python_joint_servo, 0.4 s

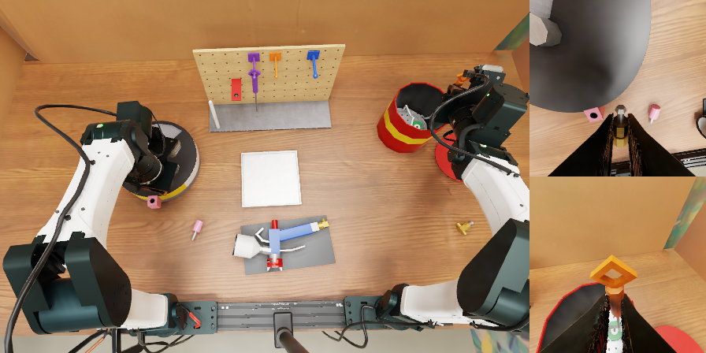R joints -21 95 59 13 -6 -5, 472 -413 207, 89 -23 -40, -23 -97 4, 13. L joints 4 97 73 -66 1 19, 298 268 111, -1 -2 -100, -25 -97 2, 15. Camera 68 26 801, 34 0 -94, -3 -100 -1
right.servo_j([-0.363, 1.665, 1.034, 0.218, -0.111, -0.091])
right.gripper.move(0.013)
left.servo_j([0.073, 1.699, 1.272, -1.156, 0.013, 0.325])
left.gripper.move(0.015)

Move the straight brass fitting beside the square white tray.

right.gripper.move(0.000)
left.servo_j([-0.119, 1.699, 1.327, -1.170, -0.002, 0.294])
left.gripper.move(0.000)
